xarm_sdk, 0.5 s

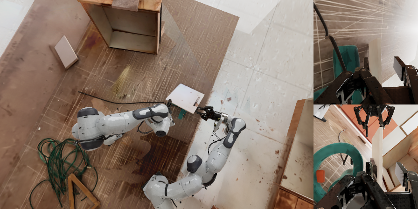R 634 -52 221, -51 86 -1, 58 35 74, 45. L 495 151 236, 62 40 -67, 58 34 74, 45. Camera 285 36 1501, 10 13 -99, 76 -65 -1
right.set_servo_cartesian([634.4, -51.7, 221.4, 90.9, -42.2, -150.2])
right.set_gripper_position(436)
left.set_servo_cartesian([494.7, 151.1, 236.1, 132.3, -1.4, 121.9])
left.set_gripper_position(431)

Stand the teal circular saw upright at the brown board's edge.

right.set_servo_cartesian([620.3, -28.9, 222.4, 90.6, -42.0, -150.1])
right.set_gripper_position(439)
left.set_servo_cartesian([512.3, 161.4, 217.6, 132.2, -1.2, 121.7])
left.set_gripper_position(433)
